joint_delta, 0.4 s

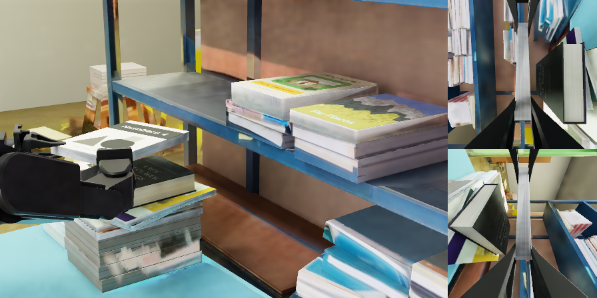R joints -7 10 33 -66 77 -23 -36, 379 26 304, 44 90 -1, 1 1 100, 20. L joints -13 -26 -29 81 -72 32 -1, 327 171 304, 91 -41 -1, -1 1 -100, 20. Camera -187 -1106 709, 57 77 -29, 80 -60 0

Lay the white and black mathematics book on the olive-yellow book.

R566603445297448601548489 L528509461648475341484489
